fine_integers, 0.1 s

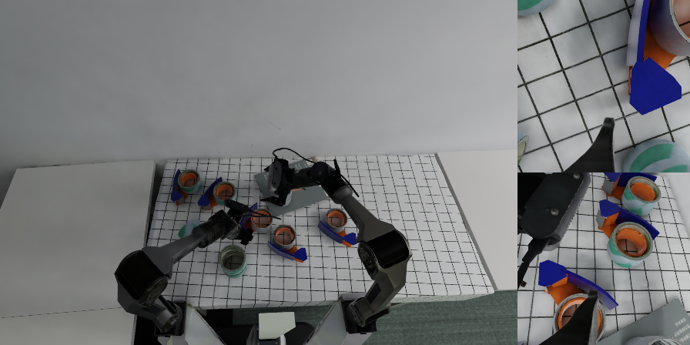R 371 -11 229, 24 71 -66, 97 -12 23, 97. L 258 93 95, 25 -11 -96, -41 -91 0, 72. Camera -95 20 1066, 52 -1 -85, -1 -100 0
37060,-1099,22866,-18339,-17997,-10336,9664,25811,9344,9515,29890,-6437,4222,7170

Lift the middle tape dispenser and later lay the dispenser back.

37075,-1089,22867,-18339,-17993,-10339,9780,26990,8651,7006,30006,-6310,4286,7236
